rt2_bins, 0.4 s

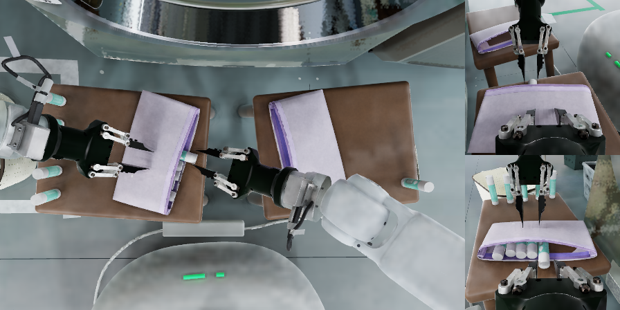R 424 19 267, 24 80 -55, 96 -29 0, 26. L 424 113 287, -20 -68 -71, -96 29 0, 30. Camera 452 -2 956, -3 -6 -100, 0 -100 6

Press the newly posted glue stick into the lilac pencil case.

0 126 121 129 128 128 128 190 128 128 128 128 128 128 176
